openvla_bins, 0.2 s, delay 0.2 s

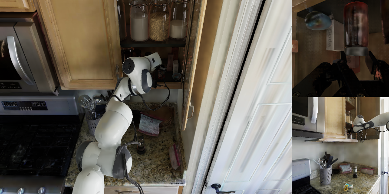R 94 -184 1277, 51 -13 85, -82 -37 43, 38. Camera 1290, 0 -77 -64

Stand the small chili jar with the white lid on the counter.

111 149 101 124 130 134 0
